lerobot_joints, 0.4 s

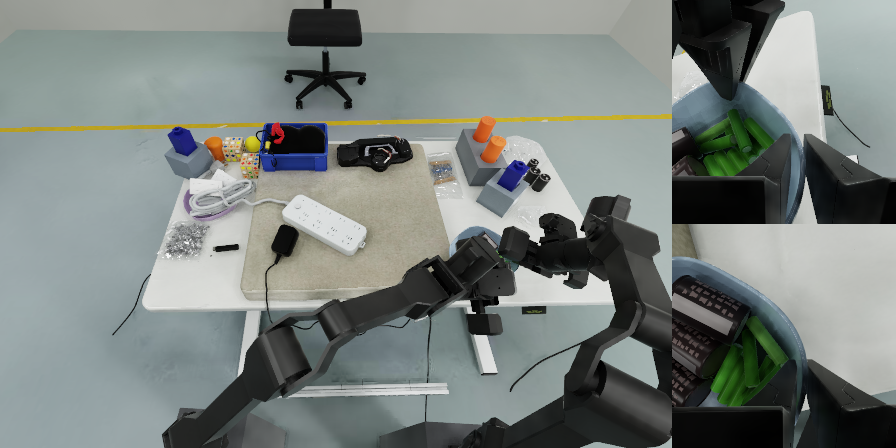R joints -29 103 84 -54 -21 -9, 376 -387 118, 41 18 -89, -23 -93 -29, 3. L joints -59 133 107 -4 10 31, 314 -324 119, 29 -82 -50, -93 -10 -36, 5. Camera 9 11 733, 58 1 -81, 5 -100 2
{"right_j1.pos": -29.3, "right_j2.pos": 102.8, "right_j3.pos": 84.0, "right_j4.pos": -54.4, "right_j5.pos": -21.0, "right_j6.pos": -9.1, "right_grip.pos": 4, "left_j1.pos": -58.7, "left_j2.pos": 133.4, "left_j3.pos": 107.4, "left_j4.pos": -4.3, "left_j5.pos": 10.5, "left_j6.pos": 30.9, "left_grip.pos": 6}

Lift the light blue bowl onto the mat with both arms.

{"right_j1.pos": -16.1, "right_j2.pos": 111.8, "right_j3.pos": 96.1, "right_j4.pos": -55.9, "right_j5.pos": -19.6, "right_j6.pos": -4.4, "right_grip.pos": 0, "left_j1.pos": -51.3, "left_j2.pos": 128.0, "left_j3.pos": 98.0, "left_j4.pos": -0.3, "left_j5.pos": 10.2, "left_j6.pos": 29.8, "left_grip.pos": 0}
